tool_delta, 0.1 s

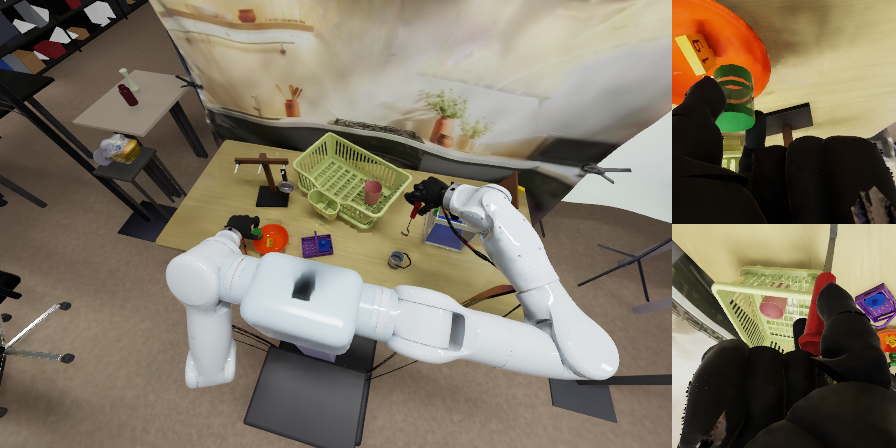R 254 704 484, -36 93 -11, 28 0 -96, 15, tips 19 -127 204, 13 -160 187, -4 -126 111, 10 -126 101, 20 -115 89. L -322 933 524, 49 87 11, -21 0 98, 30, tips 9 135 198, 16 171 189, -1 135 104, 16 126 89, 28 121 85. Camera 1042, 0 86 52, 100 0 0

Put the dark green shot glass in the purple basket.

R500500500500500500485t500500500i500500500m500500500 L476486511500500500470t500500500
